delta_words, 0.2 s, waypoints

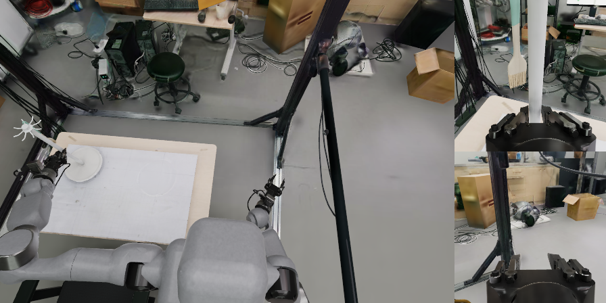R 306 1205 393, 50 34 80, 85 0 -53, 44. L -808 1080 489, -20 50 84, 97 -1 24, 19. Camera 1287, 2 91 41, 100 -2 0

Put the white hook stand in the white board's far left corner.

R right 0 close 1 L left 18 down 14 near 2 ccw 2 tipleft 1 close 19
